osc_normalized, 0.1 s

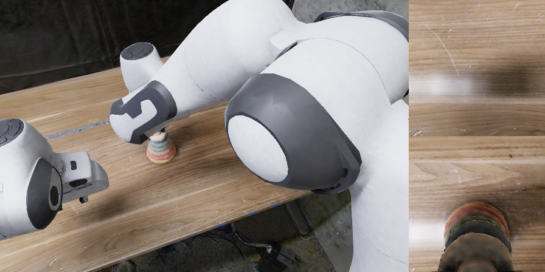R 575 -36 128, 0 -1 -100, 0 -100 1, 26. L 419 208 160, 1 0 -100, 1 -100 0, 44. Camera 71 6 796, 54 -20 -82, -35 -94 0

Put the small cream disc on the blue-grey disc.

[-0.001, -0.001, -0.012, 0.000, 0.000, 0.000, 1.00, 0.000, 0.000, 0.000, 0.000, 0.000, 0.000, -0.18]
